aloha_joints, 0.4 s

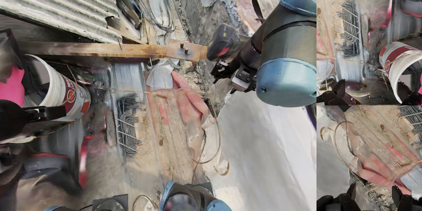R joints 64 -103 98 -92 -92 13, 436 -287 467, 10 -7 -99, 63 78 1, 65. L joints 73 -126 112 -102 -81 -15, 374 278 517, 46 3 -89, -1 100 2, 88. Camera 209 10 887, 38 -10 -92, -12 -99 6
[1.274, -2.197, 1.949, -1.788, -1.417, -0.256, 1.00, 1.110, -1.799, 1.703, -1.601, -1.602, 0.229, 0.74]

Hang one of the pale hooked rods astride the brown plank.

[1.274, -2.197, 1.949, -1.788, -1.417, -0.256, 1.00, 1.300, -1.862, 2.006, -1.845, -1.597, -0.014, 0.74]
